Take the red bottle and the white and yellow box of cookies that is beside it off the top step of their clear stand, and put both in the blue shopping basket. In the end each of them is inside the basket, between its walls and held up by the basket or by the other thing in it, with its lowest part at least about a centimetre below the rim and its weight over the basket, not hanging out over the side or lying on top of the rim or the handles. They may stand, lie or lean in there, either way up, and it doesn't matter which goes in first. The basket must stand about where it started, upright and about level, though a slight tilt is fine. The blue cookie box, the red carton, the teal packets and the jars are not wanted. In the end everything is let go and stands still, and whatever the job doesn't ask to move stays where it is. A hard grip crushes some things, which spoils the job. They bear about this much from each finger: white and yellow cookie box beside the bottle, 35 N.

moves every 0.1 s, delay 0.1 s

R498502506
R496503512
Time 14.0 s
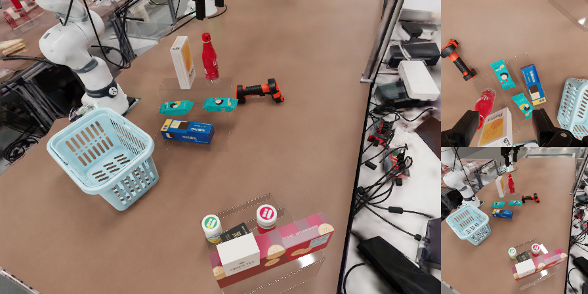C548 R482575429489599502445496417063e378517468

R491508529499500497500
R486512545499501495500
R479519561498501492500
R473525571498501490500
R471532562499502491500
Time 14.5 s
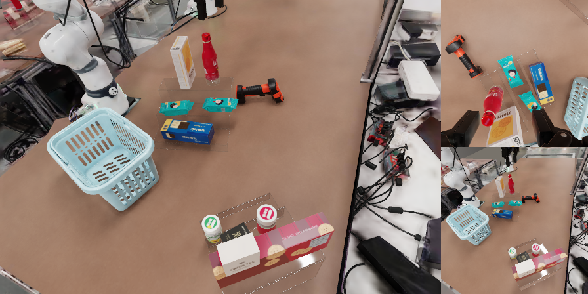C548 R481579441492600501446497416063e372516471

R472537549499502492500
R478533528500502494500
R485528513500502496500
R490516505501502497500
R495507503501502498500
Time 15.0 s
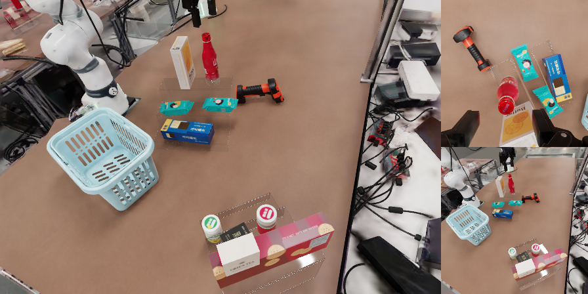C548 R475592455498600499446498416063e358514477

R497501503501502498500
R498498503501502498500
R498497503501502498500
R498497503501502498500
R498498502
R498499501
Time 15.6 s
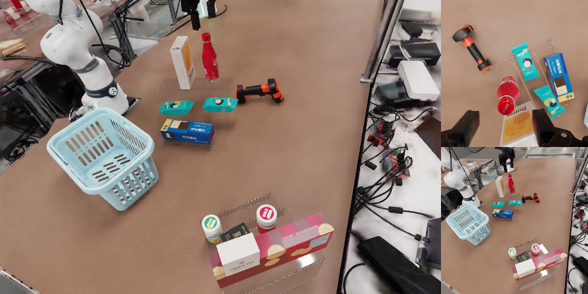C548 R474592456499600500445499417063e357514478

hold
hold
hold
hold
hold
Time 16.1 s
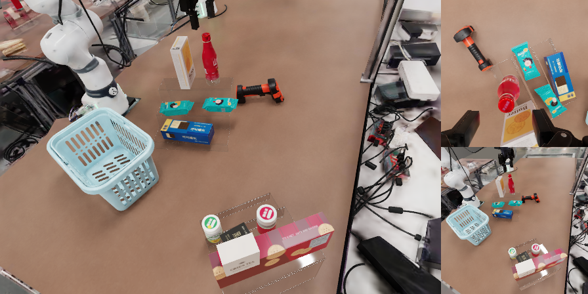C548 R474592456500600500444500417063e355514478

hold
R501505500
R501509501
R501521502
R501530502
R501531502
R501529503
R502522503
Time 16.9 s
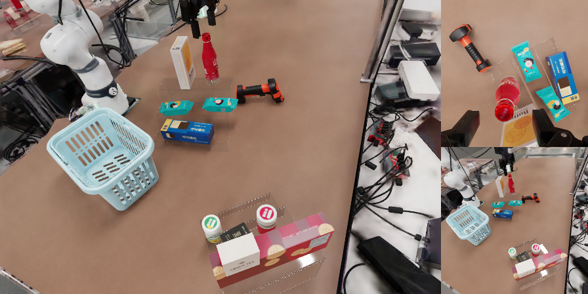C548 R473600456500600500444500417063e355514478

R502516503
R503510503500500500460
R503505503500500500460
R503503503500500500460
R503502502499499500460
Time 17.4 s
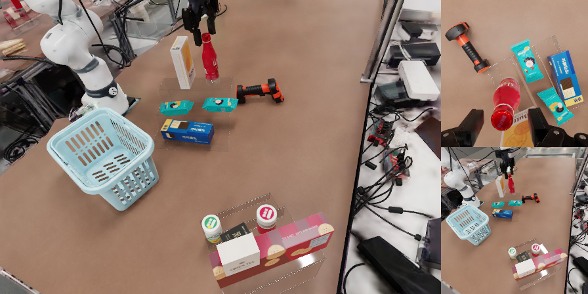C548 R473604456500600501444501417051e356514478

R503501502499499500460
R502501502499499501460
R502501502499499501466
R502501502499500501472
R502501501500500501472
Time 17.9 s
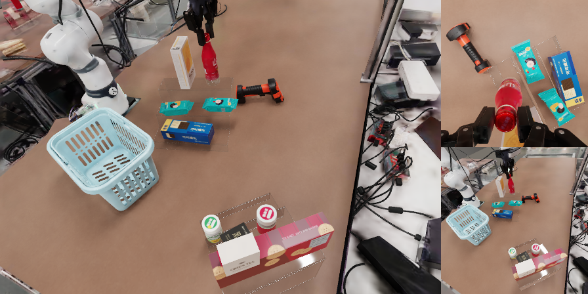C548 R474604456501600500444501417027e356514478

R501501500500500501472
hold
hold
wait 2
R500497499
R500492499
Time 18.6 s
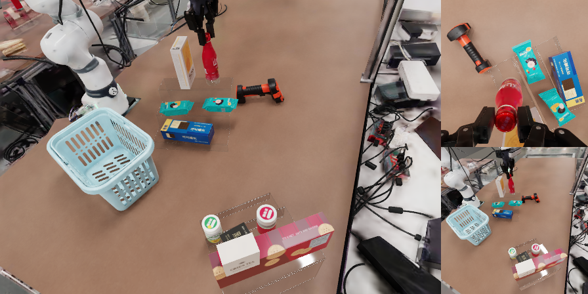C548 R474604457500600501444501417027e356514478

R499483499
R499473499
R499471499
R499473499
R498481499
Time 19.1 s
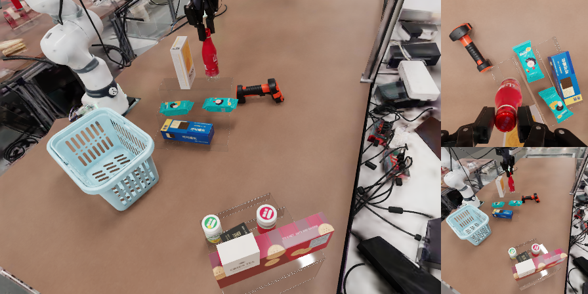C548 R475600457499600501444500417027e357514478

R497487499
R496490499
R496492499
R496493499
R496494499
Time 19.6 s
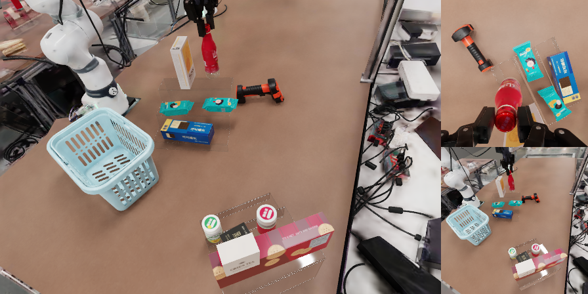C548 R475597457499600501444500417027e357514478

R496496499
R497497499
R498499498
R498501498
R499502498
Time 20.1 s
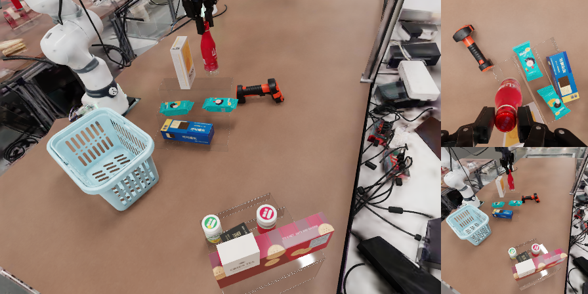C548 R474595457500600501444500417027e356514478

R499502498
R499502499
R499502499
R499502499
hold
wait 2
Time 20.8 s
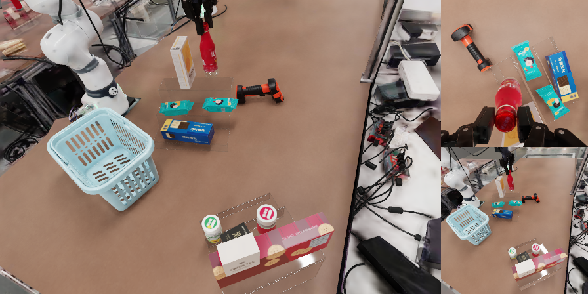C548 R474596456499600500444500417027e356514478

hold
R498498495
R494496490
R484490476
R475486464
R462481449
R453478440
R446478436500497500490
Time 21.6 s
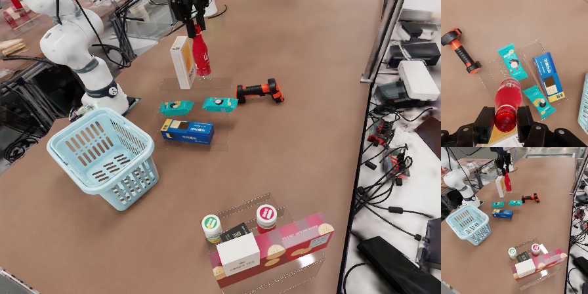C548 R465591441500600500442500419027e350514478

R443479436500497500490
R441482438501496500490
R440484440501496500490
R440487440501496500490
R440489441501496500490
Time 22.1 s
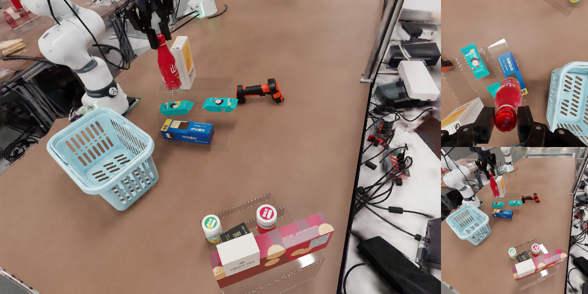C548 R442583415500600500441500419027e340516479

R439491442501496500490
R439491443501496500490
R439493443500497500490
R439493442500497501490
R443505443501496501490
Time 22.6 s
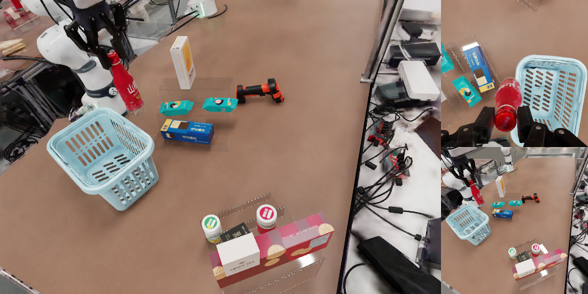C548 R417581392501600499441500419027e335517480

R446517445501496501490
R457540453501496501490
R469560458500497501490
R483579471500497501490
R493589482499497501490
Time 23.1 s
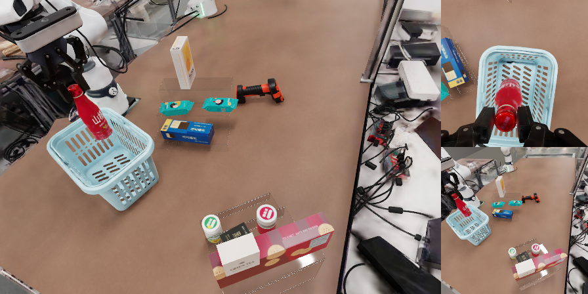C548 R398596376501600501441501419027e335517478

R499591490499496501490
R501590493499496501490
R501579494499497501490
R500570493
R501553493
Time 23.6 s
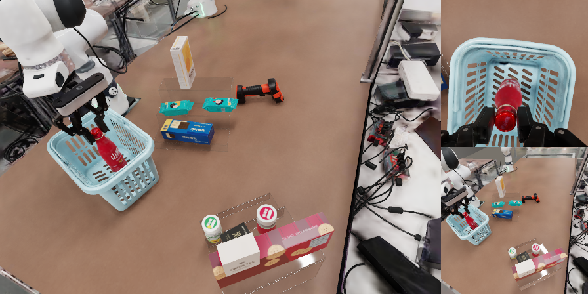C548 R398625375500600501442501418027e340516473

R501540492
R503527492
R504519492
R505511493
R506507494
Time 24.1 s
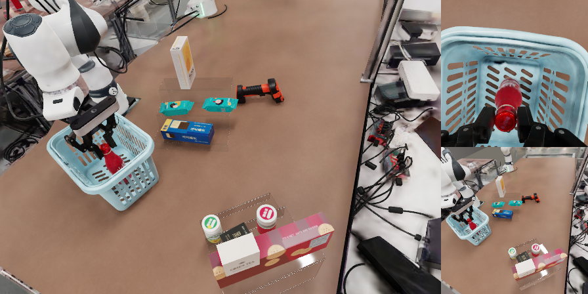C548 R397639374498600500443499418027e346515468

R506504495
R506503495
R506502495500498498537
R506502495500498498537
R505502495500499498537
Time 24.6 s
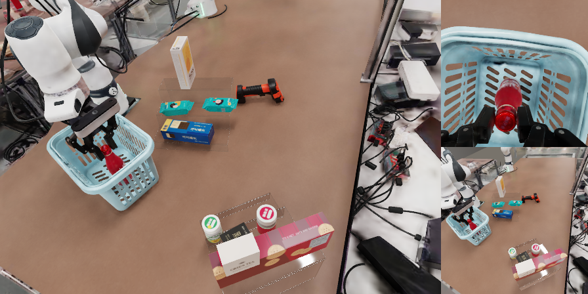C548 R397640374499600500444499417033e347515468

R503501496501499499530
R502500497501500500524
R501499497500500501517
R501499498500500501511
hold
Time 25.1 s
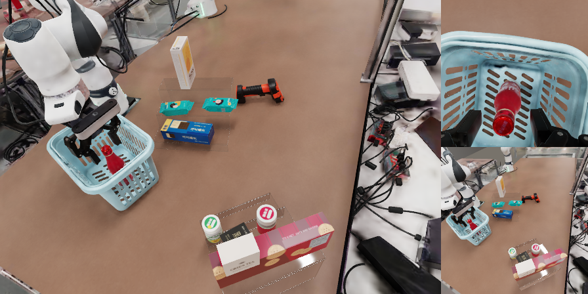C548 R398640373500600500444500417064e348515467

hold
hold
R499499502
R499499502
R499499502
R499499502
R499499502
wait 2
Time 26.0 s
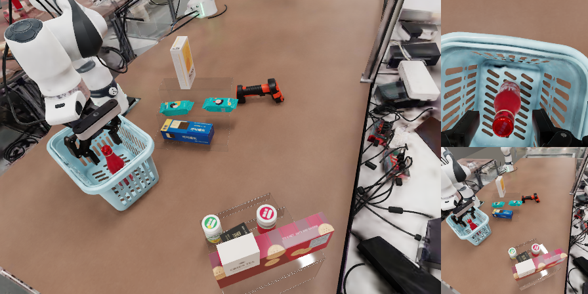C548 R398640373500600500444500417063e348515467

hold
hold
R500493500
R500486500
R500467501
R501450502
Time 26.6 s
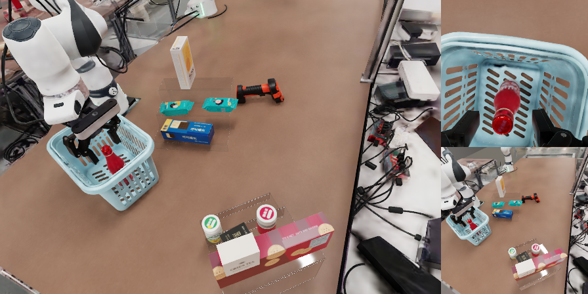C548 R398638373499600501444501417063e346515468

R505431510499505499500
R508418518498509500500
R514419533498516500500
R519425545497522501500
R525440558497527501500
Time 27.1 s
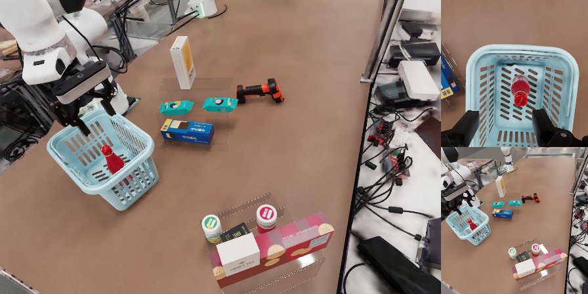C548 R404610381501600503434502425063e338516477

R529453566497531501500
R534468572498534501500
R536479576499536500500
R537489578499537500500
R537496578499538500500
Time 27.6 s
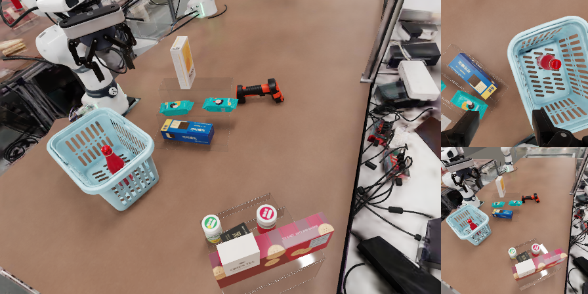C548 R420594408500600501409500458063e331519488

R536499577499537500500
R536501577500536500500
R536501576500533500500
R537501575500531500500
R537504572500524500500
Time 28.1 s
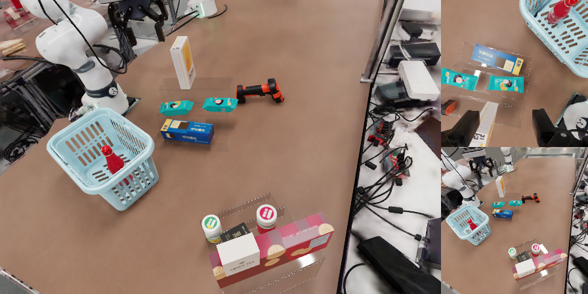C548 R437592440500600500400500499063e330521496

R537506570500518500500
R532514557500512500500
R528521546500507500500
R521524526501504500500
R515526511501503500500
